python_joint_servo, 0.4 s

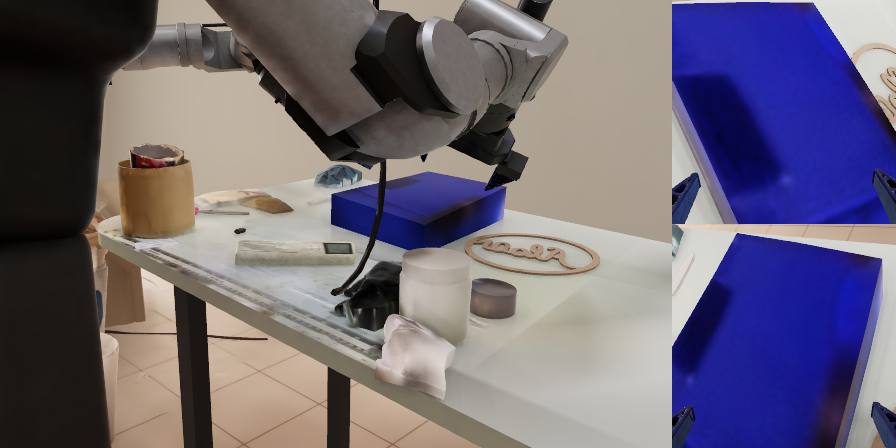R joints -48 -23 6 -73 -55 66 -97, 580 -80 104, 54 58 -61, 45 -81 -37, 103. L joints -52 43 -35 -77 76 47 82, 568 73 108, 51 -60 -62, -42 -80 42, 103. Camera -214 -641 283, 67 69 -27, 72 -69 1
right.servo_j([-0.837, -0.399, 0.108, -1.278, -0.962, 1.146, -1.693])
right.gripper.move(0.103)
left.servo_j([-0.915, 0.754, -0.613, -1.339, 1.332, 0.812, 1.435])
left.gripper.move(0.103)

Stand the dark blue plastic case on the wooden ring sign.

left.servo_j([-0.937, 0.798, -0.682, -1.329, 1.398, 0.766, 1.422])
